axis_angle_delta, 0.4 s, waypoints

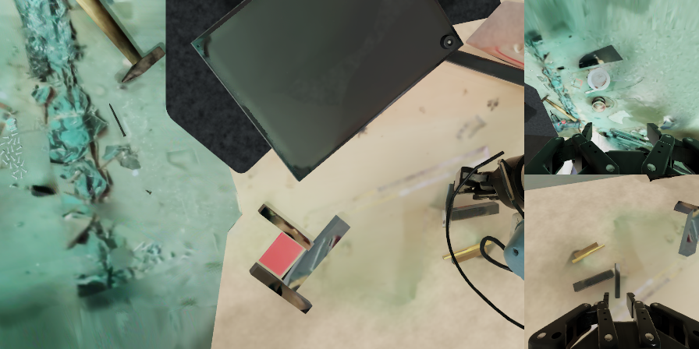R 429 -604 59, -33 7 -94, 22 98 0, 33. L 373 361 414, 47 0 -88, 1 100 0, 88. Camera 672 -80 974, -23 -20 -95, 5 -98 19

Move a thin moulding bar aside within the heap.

right position: -2.1 0.6 -3.4; rotation: -0.34 -0.60 -0.72 0.1; gripper: 2.6
